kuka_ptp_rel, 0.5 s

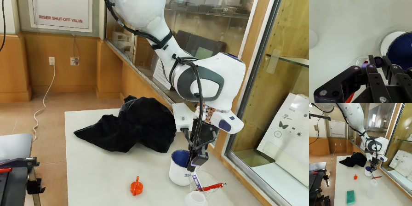R joints 3 45 -11 -93 11 131 10, 650 -72 119, -12 3 -99, 42 91 -2, 18. Camera 284 -464 545, 43 81 -41, 90 -42 12

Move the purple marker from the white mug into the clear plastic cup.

PTP_REL {A1 -0.16, A2 0.11, A3 0.01, A4 0.27, A5 0.39, A6 -0.31, A7 -0.14}
GRIP(0.0)
